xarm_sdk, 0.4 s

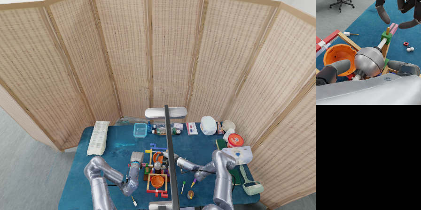R 382 -8 148, -40 79 -47, 89 45 -1, 64, tips -15 87 131, -23 144 135, -28 81 85, -45 83 78, -63 85 72. L 388 119 154, -4 -25 -97, 100 -5 -2, 23, tips -5 93 118, 14 119 146, 16 84 79, 34 90 74, 51 88 66. Camera -97 30 1247, 69 -3 -72, -4 -100 0
right.set_servo_cartesian([382.1, -7.9, 147.9, -179.1, -62.2, 115.8])
right.set_gripper_position(515)
right.move_thumb(-15.1, 87.4, 131.2)
right.move_index(-22.8, 144.1, 134.8)
right.move_middle(-28.2, 81.5, 85.3)
right.move_ring(-45.1, 82.5, 77.8)
right.move_little(-63.1, 85.3, 72.5)
left.set_servo_cartesian([388.1, 119.0, 153.5, -178.6, 14.4, 87.4])
left.set_gripper_position(189)
left.move_thumb(-5.0, 93.1, 118.2)
left.move_index(14.3, 118.7, 145.8)
left.move_middle(16.3, 84.2, 79.4)
left.move_ring(34.2, 89.6, 73.7)
left.move_little(51.5, 87.6, 66.3)

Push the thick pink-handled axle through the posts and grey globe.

right.set_servo_cartesian([385.4, -31.5, 160.6, -185.9, -55.9, 122.0])
right.set_gripper_position(395)
right.move_thumb(-14.5, 90.0, 129.0)
right.move_index(-23.1, 140.9, 135.0)
right.move_little(-63.2, 85.3, 72.5)
left.set_servo_cartesian([391.4, 169.9, 170.9, -179.9, 11.1, 81.4])
left.set_gripper_position(239)
left.move_thumb(-5.2, 93.5, 117.5)
